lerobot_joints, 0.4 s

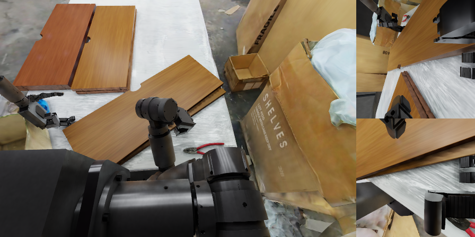R joints -97 124 -134 126 92 119 45, 318 -282 86, -11 64 -76, 22 76 61, 121, tips -60 -29 152, -100 -165 147, -76 -187 143, -6 -90 62. L joints -29 77 -136 85 -136 -68 19, 424 230 108, 61 -76 -22, -55 -20 -81, 121, tips -61 51 146, -92 187 128, -69 212 123, -11 105 32. Camera 27 -297 758, 44 -4 -90, -4 -100 2
{"right_j1.pos": -97.0, "right_j2.pos": 123.7, "right_j3.pos": -134.1, "right_j4.pos": 126.3, "right_j5.pos": 92.0, "right_j6.pos": 118.9, "right_j7.pos": 45.4, "right_grip.pos": 98, "right_thumb_x.pos": -60.5, "right_thumb_y.pos": -28.5, "right_thumb_z.pos": 151.8, "right_index_x.pos": -99.8, "right_index_y.pos": -165.3, "right_index_z.pos": 146.8, "right_middle_x.pos": -76.4, "right_middle_y.pos": -186.9, "right_middle_z.pos": 142.9, "right_ring_x.pos": -5.9, "right_ring_y.pos": -89.6, "right_ring_z.pos": 62.0, "left_j1.pos": -29.3, "left_j2.pos": 76.8, "left_j3.pos": -135.9, "left_j4.pos": 84.5, "left_j5.pos": -136.5, "left_j6.pos": -68.2, "left_j7.pos": 18.7, "left_grip.pos": 94, "left_thumb_x.pos": -61.2, "left_thumb_y.pos": 50.6, "left_thumb_z.pos": 145.6, "left_index_x.pos": -91.5, "left_index_y.pos": 186.7, "left_index_z.pos": 127.6, "left_middle_x.pos": -69.2, "left_middle_y.pos": 211.8, "left_middle_z.pos": 122.6, "left_ring_x.pos": -11.1, "left_ring_y.pos": 104.8, "left_ring_z.pos": 32.2}

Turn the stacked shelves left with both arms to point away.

{"right_j1.pos": -95.7, "right_j2.pos": 124.7, "right_j3.pos": -131.8, "right_j4.pos": 124.5, "right_j5.pos": 93.1, "right_j6.pos": 117.5, "right_j7.pos": 45.7, "right_grip.pos": 100, "right_thumb_x.pos": -60.7, "right_thumb_y.pos": -29.1, "right_thumb_z.pos": 151.8, "right_index_x.pos": -98.6, "right_index_y.pos": -163.6, "right_index_z.pos": 147.0, "right_middle_x.pos": -75.8, "right_middle_y.pos": -186.1, "right_middle_z.pos": 143.0, "right_ring_x.pos": -5.9, "right_ring_y.pos": -89.5, "right_ring_z.pos": 61.6, "left_j1.pos": -29.4, "left_j2.pos": 76.8, "left_j3.pos": -136.3, "left_j4.pos": 85.0, "left_j5.pos": -136.4, "left_j6.pos": -68.2, "left_j7.pos": 18.7, "left_grip.pos": 96, "left_thumb_x.pos": -61.2, "left_thumb_y.pos": 50.6, "left_thumb_z.pos": 145.6, "left_index_x.pos": -91.0, "left_index_y.pos": 185.8, "left_index_z.pos": 127.9, "left_middle_x.pos": -68.7, "left_middle_y.pos": 211.0, "left_middle_z.pos": 122.9, "left_ring_x.pos": -11.1, "left_ring_y.pos": 104.8, "left_ring_z.pos": 32.4}
